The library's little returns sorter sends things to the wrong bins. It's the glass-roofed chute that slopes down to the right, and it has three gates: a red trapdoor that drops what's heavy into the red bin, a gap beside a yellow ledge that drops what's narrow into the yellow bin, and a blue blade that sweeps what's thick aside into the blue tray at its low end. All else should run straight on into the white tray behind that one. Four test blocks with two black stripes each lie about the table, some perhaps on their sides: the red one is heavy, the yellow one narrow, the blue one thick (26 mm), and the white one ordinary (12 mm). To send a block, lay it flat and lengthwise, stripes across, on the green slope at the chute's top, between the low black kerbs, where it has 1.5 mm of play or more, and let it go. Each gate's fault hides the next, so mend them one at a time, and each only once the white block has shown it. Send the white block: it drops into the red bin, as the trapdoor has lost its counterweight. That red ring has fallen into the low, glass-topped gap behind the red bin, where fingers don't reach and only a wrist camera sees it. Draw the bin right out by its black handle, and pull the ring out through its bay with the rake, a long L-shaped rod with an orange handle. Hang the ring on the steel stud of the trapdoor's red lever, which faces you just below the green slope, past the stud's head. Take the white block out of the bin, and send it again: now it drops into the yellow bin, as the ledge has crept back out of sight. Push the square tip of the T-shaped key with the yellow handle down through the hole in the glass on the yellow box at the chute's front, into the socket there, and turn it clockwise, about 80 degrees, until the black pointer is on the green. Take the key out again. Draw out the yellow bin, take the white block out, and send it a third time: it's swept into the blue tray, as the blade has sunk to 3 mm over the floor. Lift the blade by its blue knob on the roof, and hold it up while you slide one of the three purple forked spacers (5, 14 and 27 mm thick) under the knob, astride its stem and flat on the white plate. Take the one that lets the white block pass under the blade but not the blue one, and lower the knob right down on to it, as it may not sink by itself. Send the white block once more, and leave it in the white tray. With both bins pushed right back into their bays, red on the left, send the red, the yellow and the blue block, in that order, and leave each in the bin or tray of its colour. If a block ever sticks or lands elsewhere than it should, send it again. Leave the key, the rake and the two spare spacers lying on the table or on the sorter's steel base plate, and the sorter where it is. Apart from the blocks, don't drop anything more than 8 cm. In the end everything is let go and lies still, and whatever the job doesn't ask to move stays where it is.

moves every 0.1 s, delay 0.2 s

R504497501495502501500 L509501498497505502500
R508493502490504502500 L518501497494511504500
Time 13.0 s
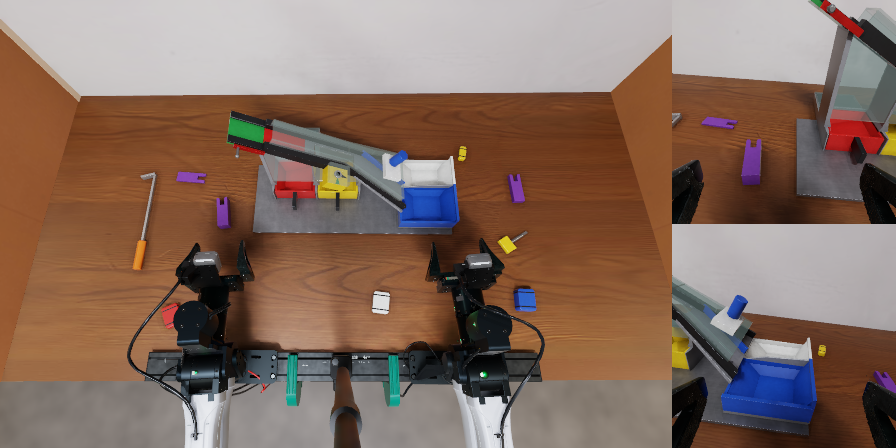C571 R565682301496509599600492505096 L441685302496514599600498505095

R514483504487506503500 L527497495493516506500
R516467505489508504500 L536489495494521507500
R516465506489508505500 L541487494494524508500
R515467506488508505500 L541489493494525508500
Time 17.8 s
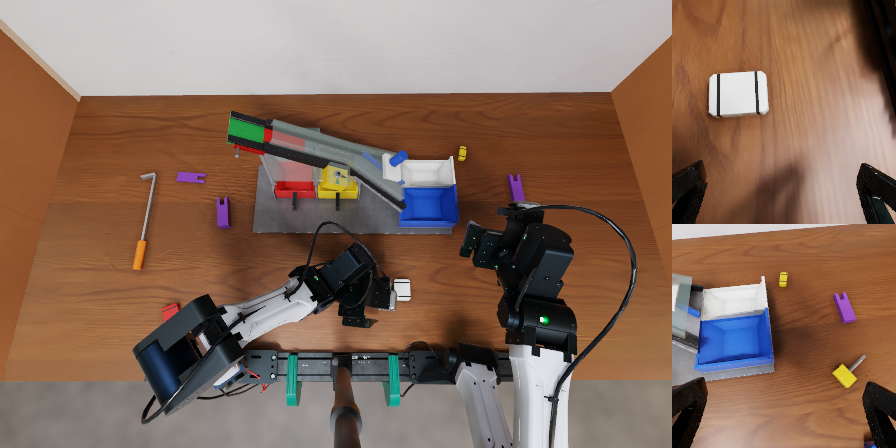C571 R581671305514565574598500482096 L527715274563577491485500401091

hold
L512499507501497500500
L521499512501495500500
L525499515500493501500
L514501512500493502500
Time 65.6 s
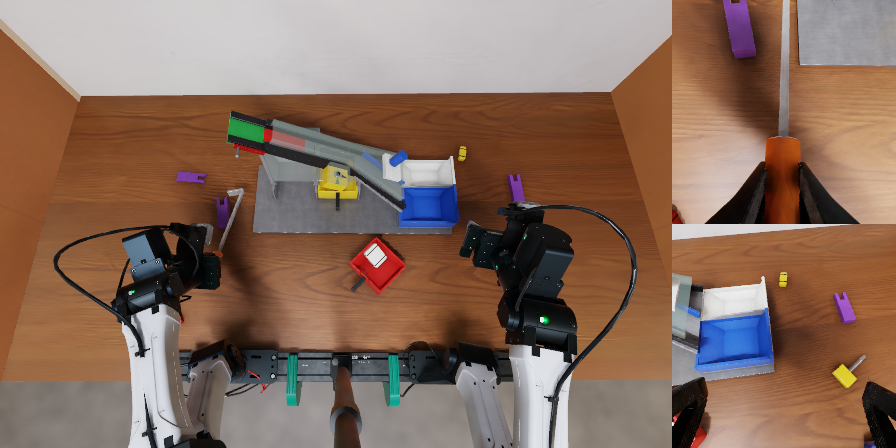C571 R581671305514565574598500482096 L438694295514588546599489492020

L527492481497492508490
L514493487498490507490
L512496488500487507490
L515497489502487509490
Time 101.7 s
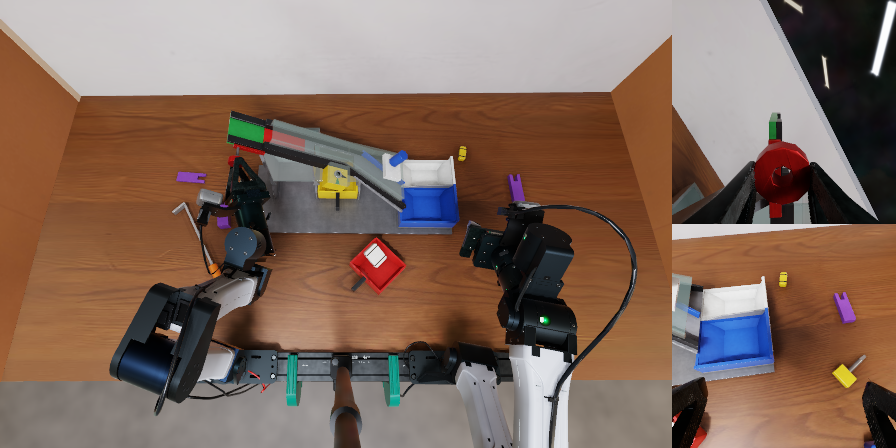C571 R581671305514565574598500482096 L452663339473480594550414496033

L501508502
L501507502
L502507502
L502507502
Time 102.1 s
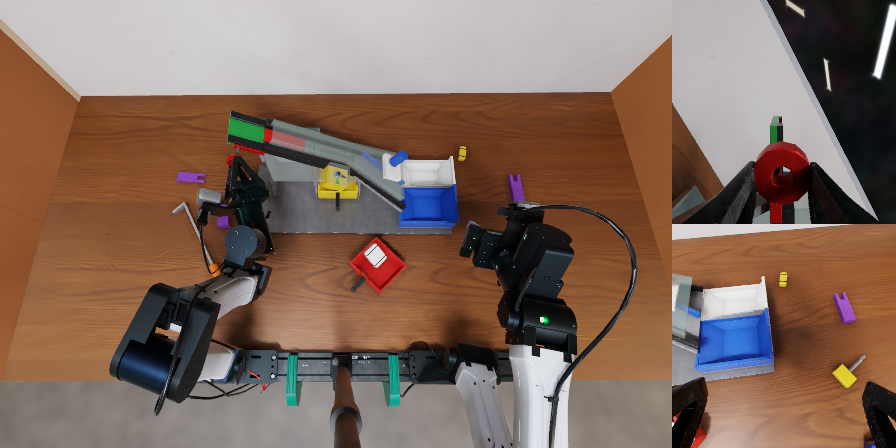C571 R581671305514565574598500482096 L452663339471481594550413497033

L501507502
L502506501
L501504501
L501503500
L501503500
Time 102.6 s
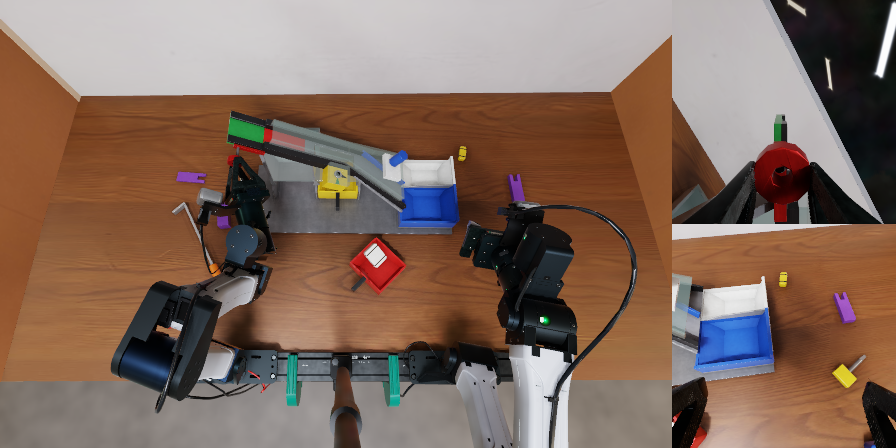C571 R581671305514565574598500482096 L452664340471481594550413498033

L501502500
hold
hold
hold
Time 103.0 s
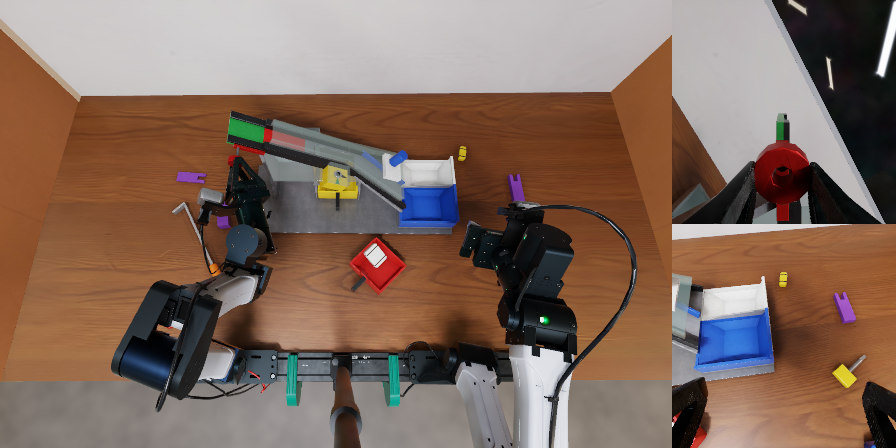C571 R581671305514565574598500482096 L452665340471482594550414499033

hold
L500500501
hold
L500500503
L500500503
L501500504
L501499504500500499490
L501498504
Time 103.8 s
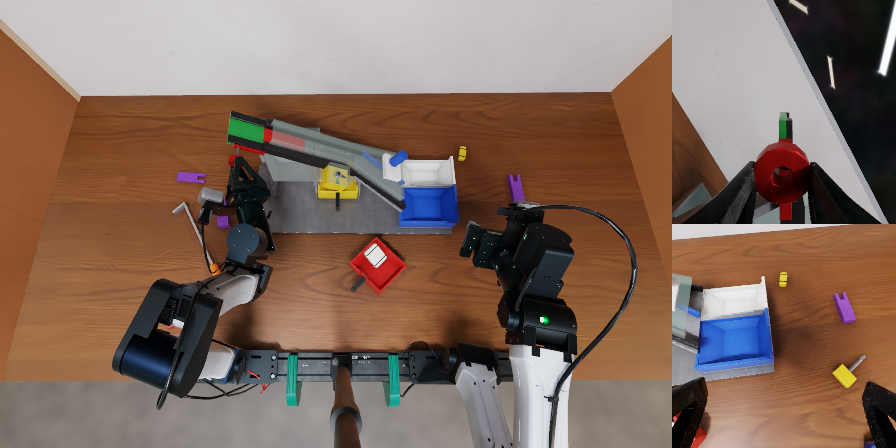C571 R581671305514565574598500482096 L452665340471483594551414500033

L501498504
L501499503
L501499503
L500500503
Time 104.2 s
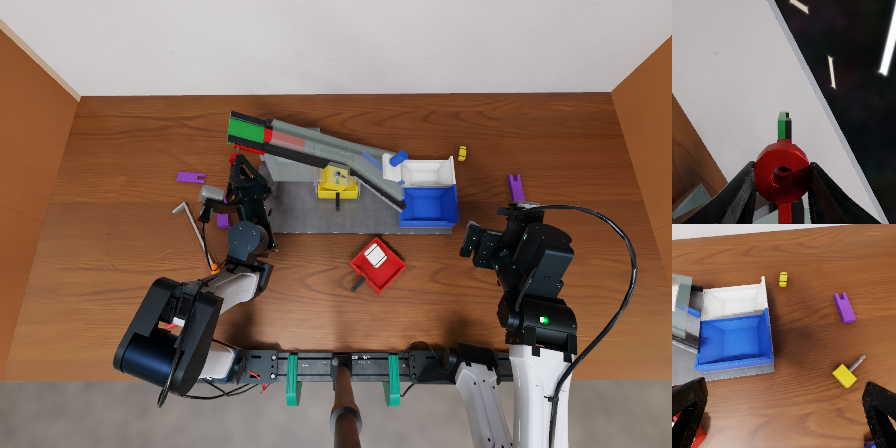C571 R581671305514565574598500482096 L452665341471483594551414500033

L500500502
hold
hold
L500500503
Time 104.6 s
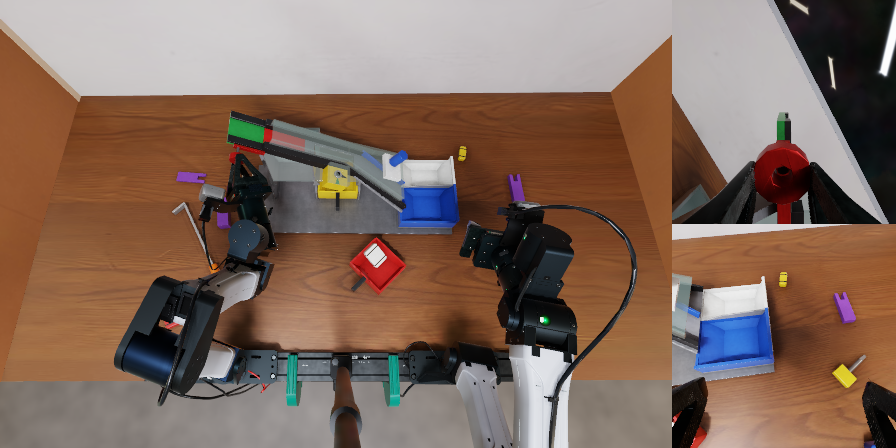C571 R581671305514565574598500482096 L452665342471483594551414500033

L501500505
L500500506
L500500507
L501500507
L501500508
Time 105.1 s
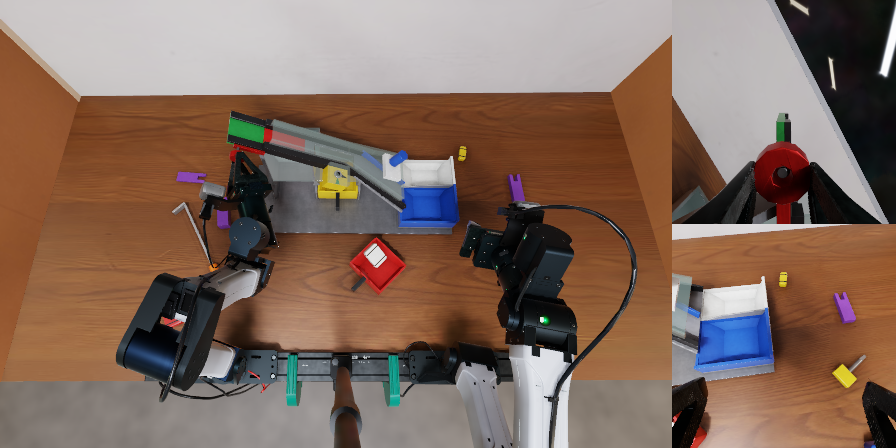C571 R581671305514565574598500482096 L452665343470483594551414500033

L501500507
L501500506
L501498504
L501498503
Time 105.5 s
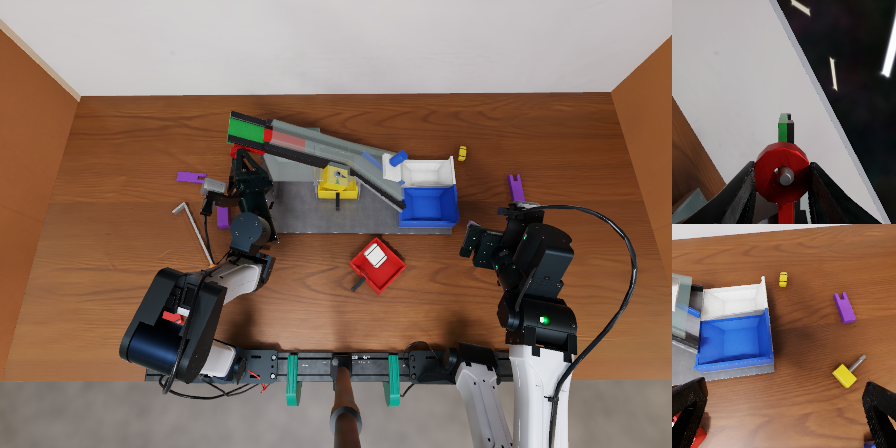C571 R581671305514565574598500482096 L452665345470483594551414501033

L501498502
L501498502
L501498502
L501498502
L501499501
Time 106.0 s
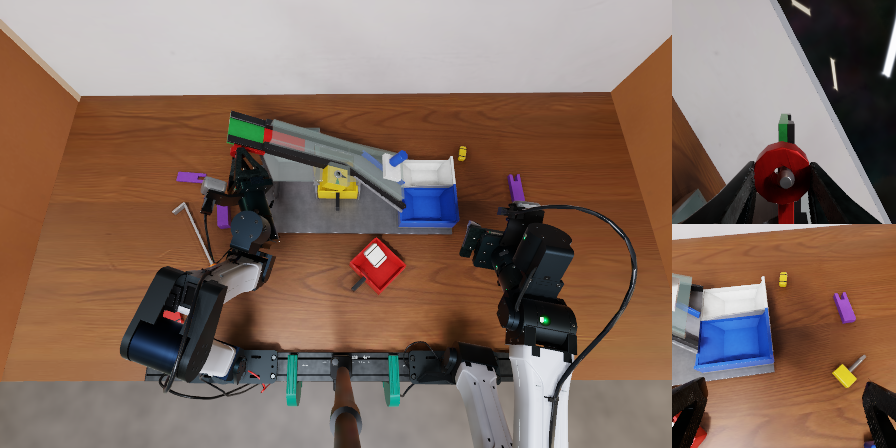C571 R581671305514565574598500482096 L452665346470483594550414501033

hold
hold
hold
hold
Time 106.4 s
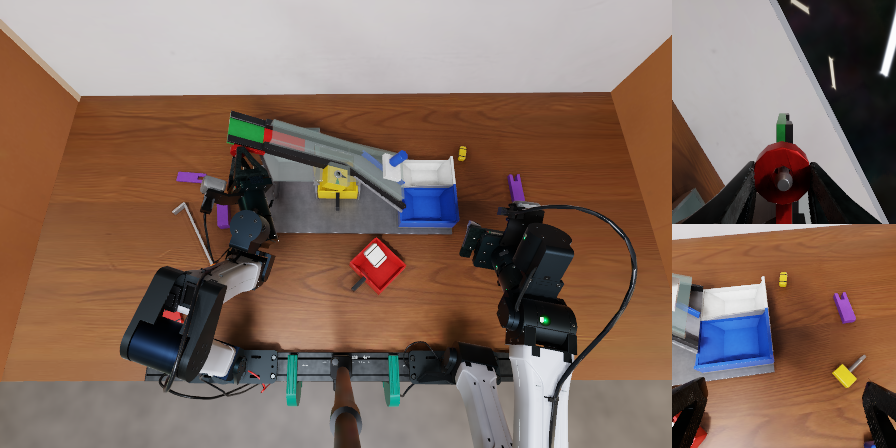C571 R581671305514565574598500482096 L452665346471483594550413500033

hold
L500500500499499500516
L500500500499499500516
L500499500500499500514
hold
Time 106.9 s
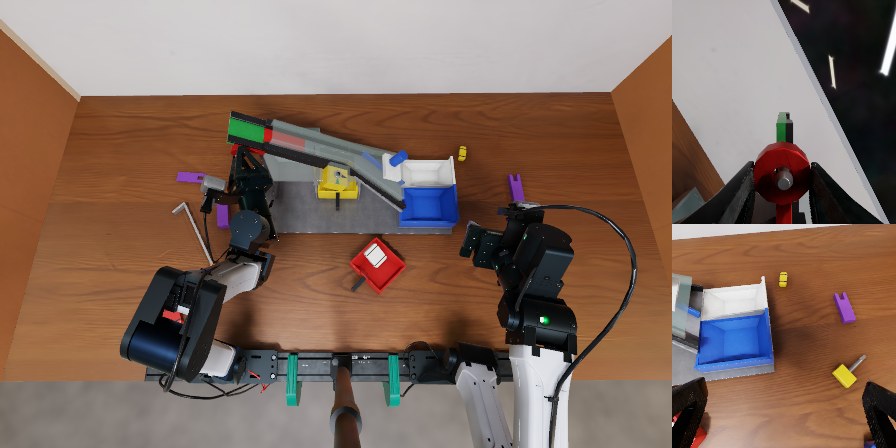C571 R581671305514565574598500482096 L453665346471483594550413500034

hold
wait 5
L499500488
L499500477
L502502466499502502500
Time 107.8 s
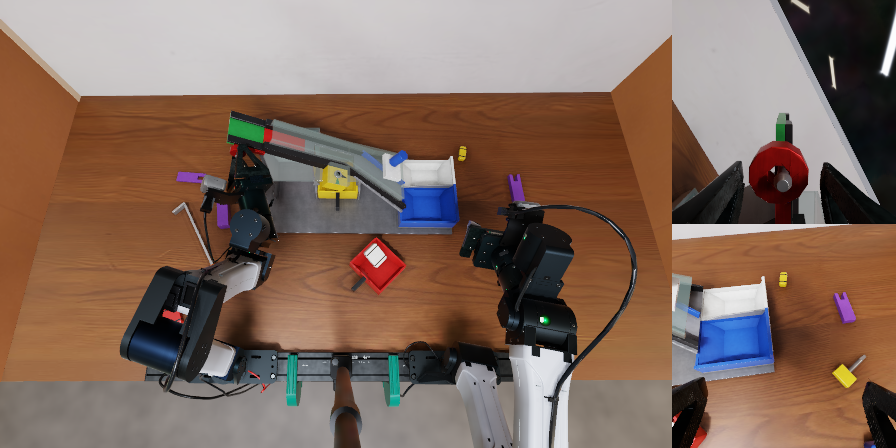C571 R581671305514565574598500482096 L452665346471483594550413500047

L506503461499504504500
L514508463497508509500
L521512467495511514500
L527514471494514517500
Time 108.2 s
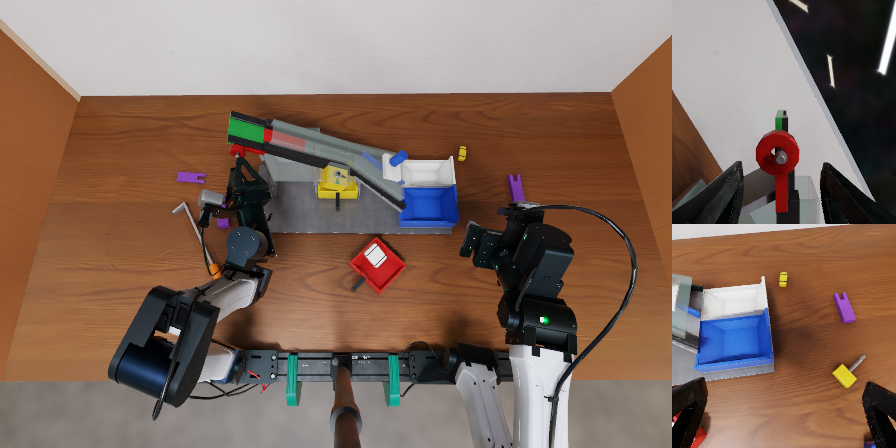C571 R581671305514565574598500482096 L453665337473483595551414499047

L532514473494516519500
L534516473494518521496
L535519473494519522500
L535520473494520522500
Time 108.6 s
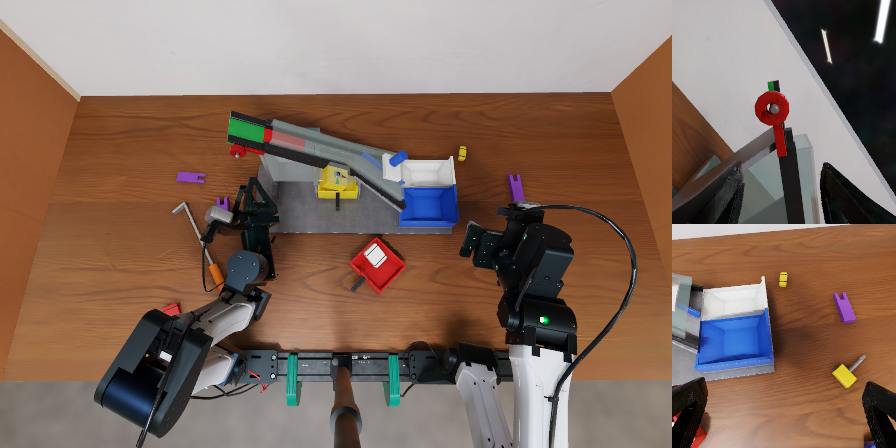C571 R581671305514565574598500482096 L459668328485485598562422497047

L536521473493520522500
L536521472494520522500
L536520471495520521500
L535523470495520521495
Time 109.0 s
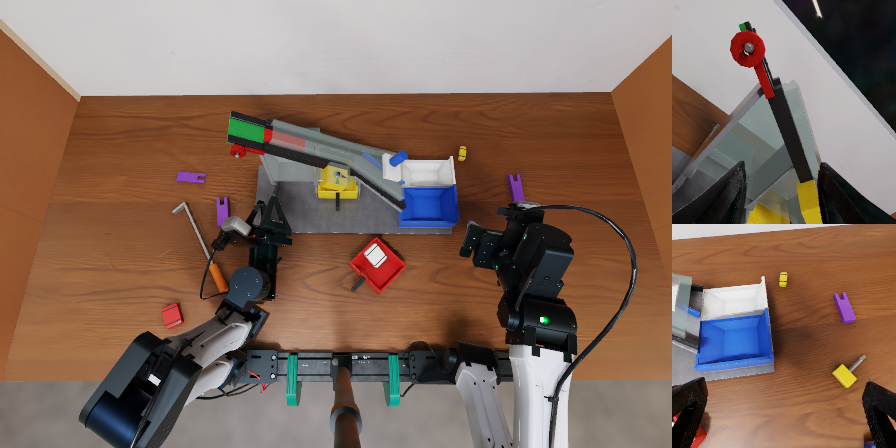C571 R581671305514565574598500482096 L469673321505491599576435490044

L534524470495520521495
L532526470495520521500
L532527470495520520500
L532528470495520520500
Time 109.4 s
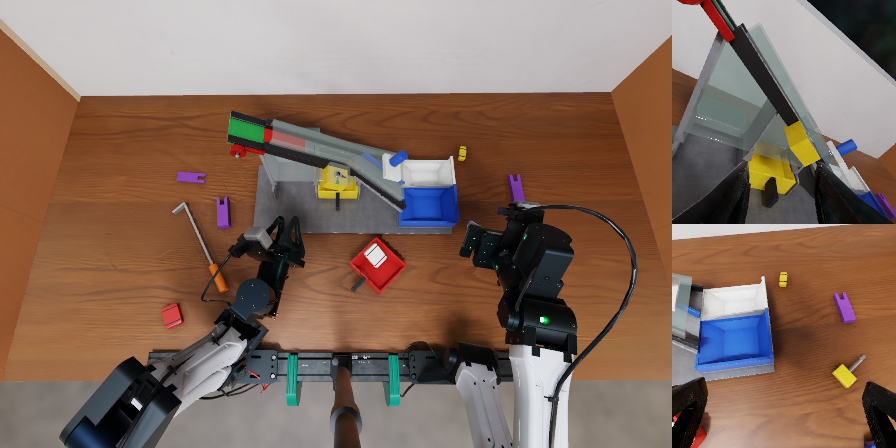C571 R581671305514565574598500482096 L478678314522499597584449481040

L531529469496519520500
L530530469496519519500
L529532470495519520500
L527533470495518520500
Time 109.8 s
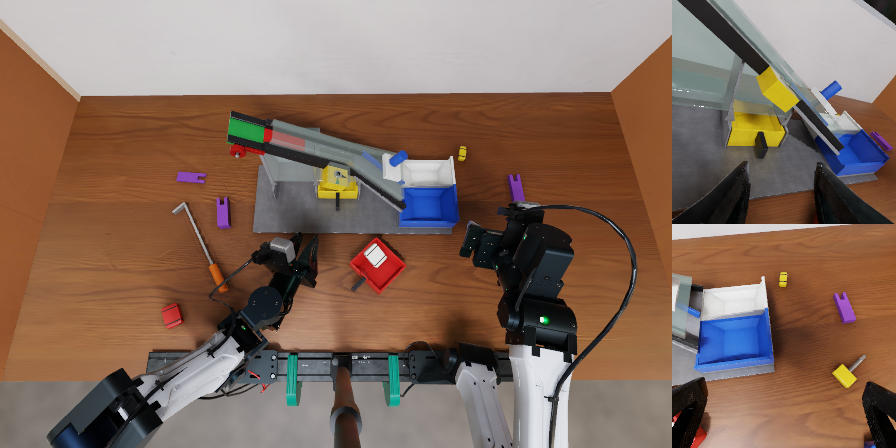C571 R581671305514565574598500482096 L490686305541513590588467465040

L529530471496519518500
L521519480498514512500
L521519481497513512500
L525519479497514513500
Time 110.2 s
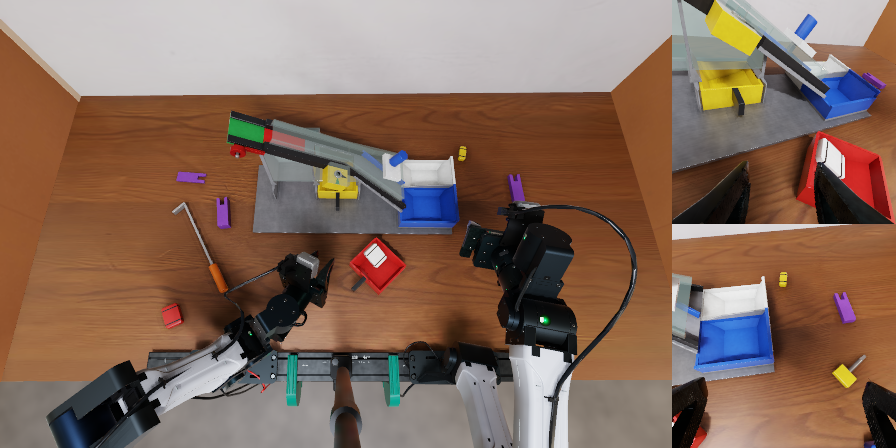C571 R581671305514565574598500482096 L498696296552529581586482452040

L522516482498512510500
L519515483498511509500
L518515484498511509500
L519514484497511509500
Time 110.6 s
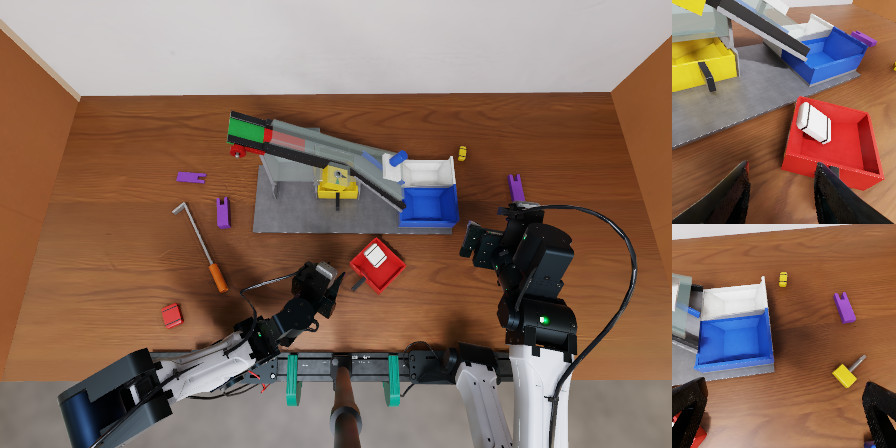C571 R581671305514565574598500482096 L503702291556538574581490443040

L516512486498510507500
L514509487498509506500
L512509488498508505500
L512507489498507504500
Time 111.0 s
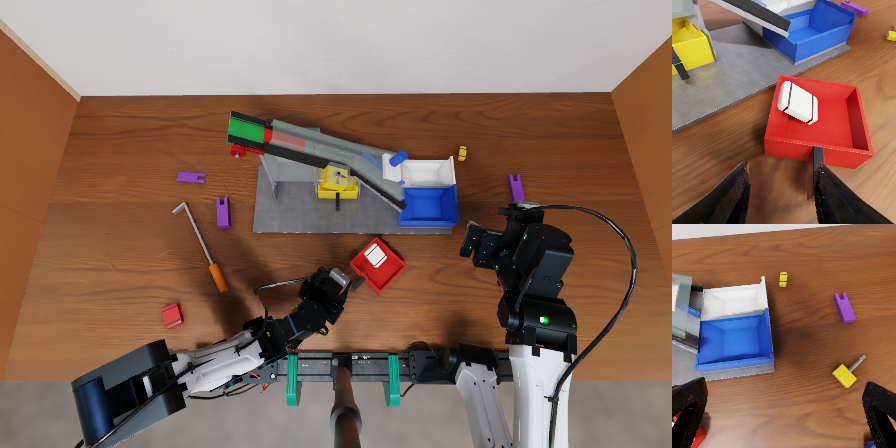C571 R581671305514565574598500482096 L508707287558546567577497436040

L510508490498507504500
L510507490498507504500
L509507490498507504500
L510507489499507503500
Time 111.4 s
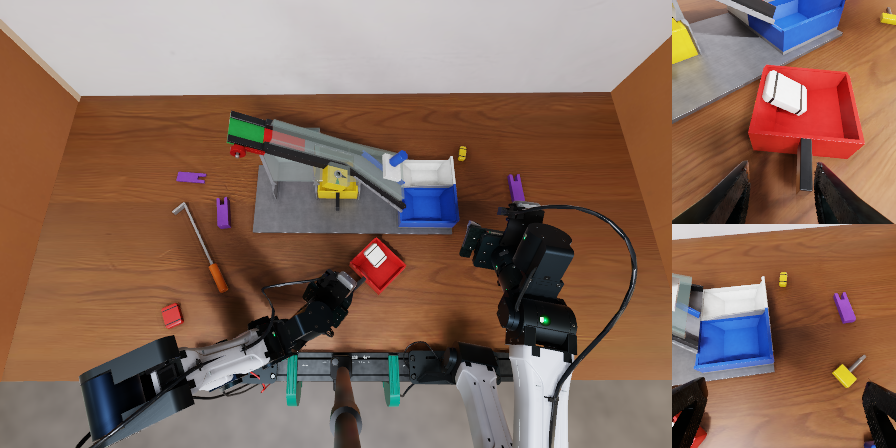C571 R581671305514565574598500482096 L510709286559550564574499433040

L508506490499506502500
L506504492499504502500
L506500495499503500500
L505500495499503500500
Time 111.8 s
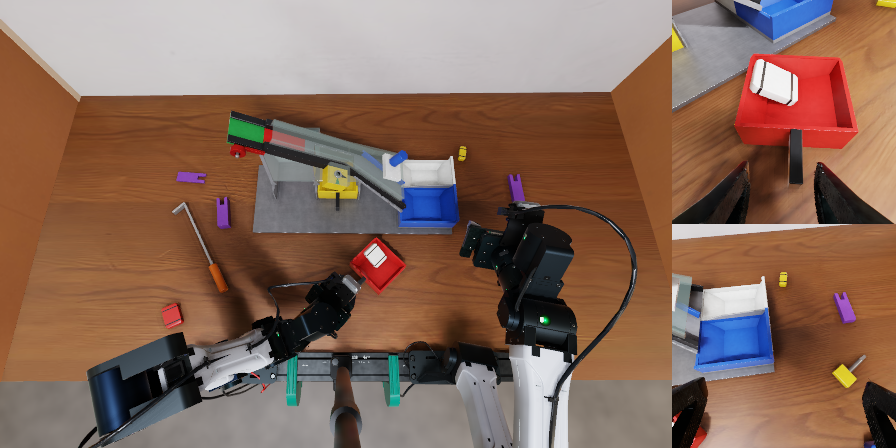C571 R581671305514565574598500482096 L512711284559553561571501430040

L504502495499503500500
L503502495499503500500
L502502496
L502501497
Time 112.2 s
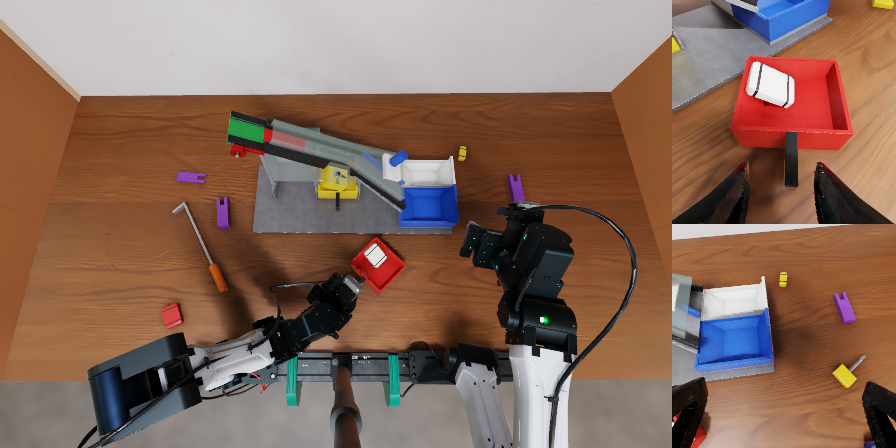C571 R581671305514565574598500482096 L512711284560552561571501429040

L501501498
hold
hold
hold
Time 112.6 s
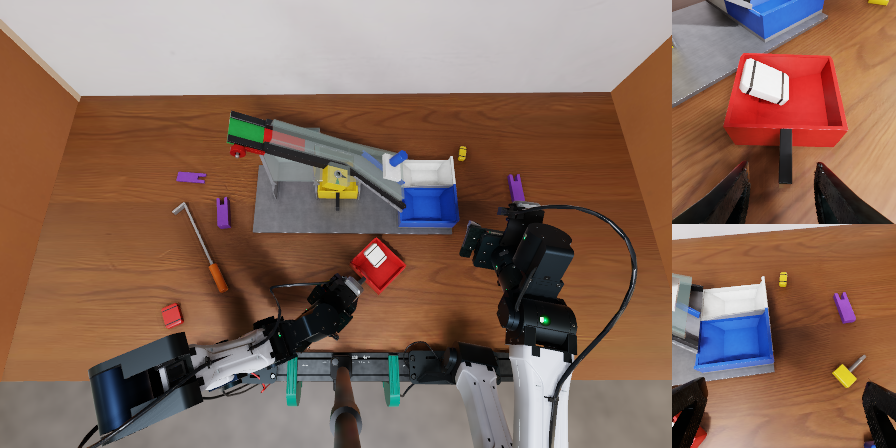C571 R581671305514565574598500482096 L513711283561553559570501428040

hold
hold
L502508501
L504514502
L501517501
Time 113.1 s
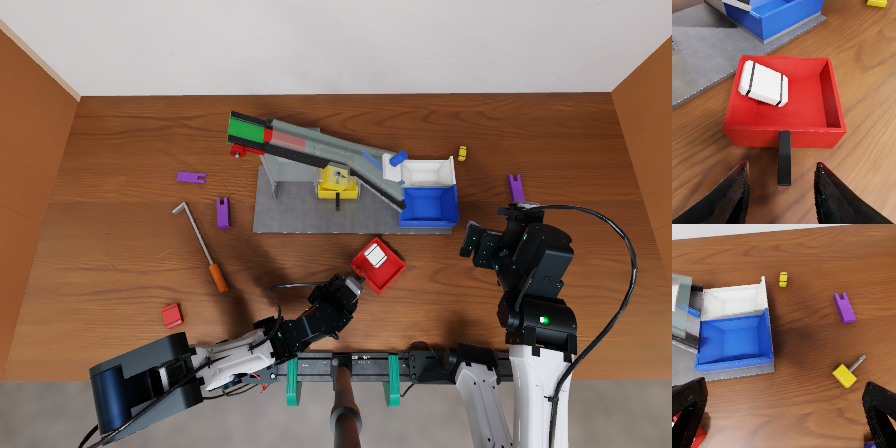C571 R581671305514565574598500482096 L514711283561552559569500428040

L500516501
L500513502
L499514502
L499513502
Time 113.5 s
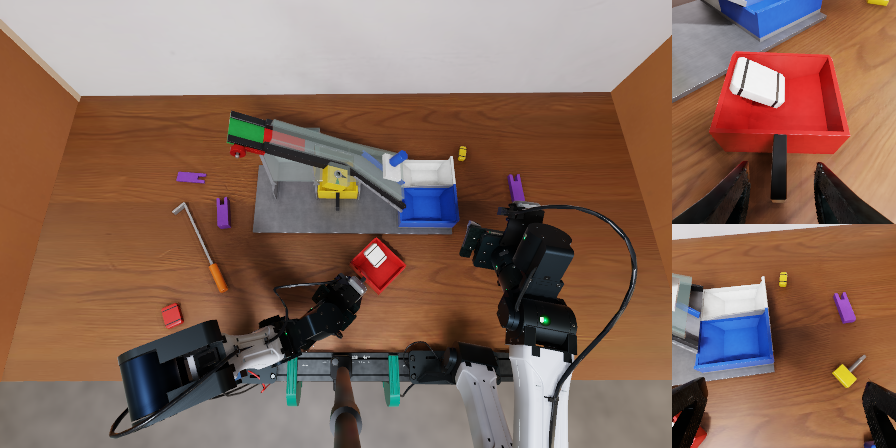C571 R581671305514565574598500482096 L516715284562551560569500428040

L498509502
L498509503
L499507504
L499510504
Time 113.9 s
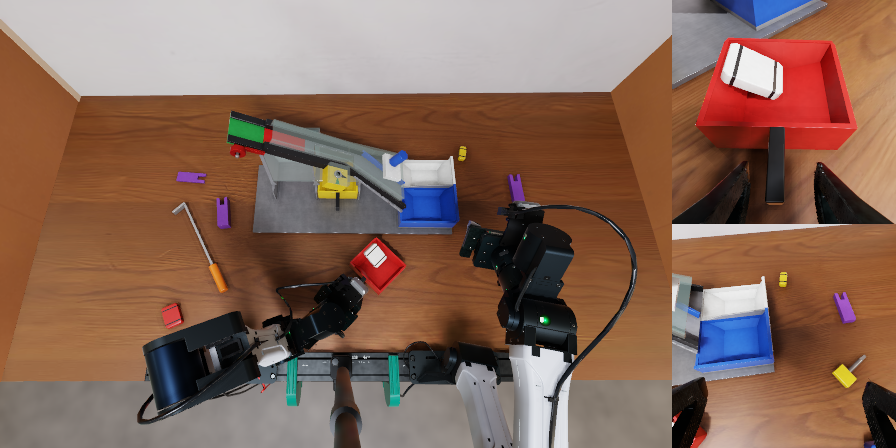C571 R581671305514565574598500482096 L516718284562552559569501427040

L499507504
L498504503
L499500503
L499499503
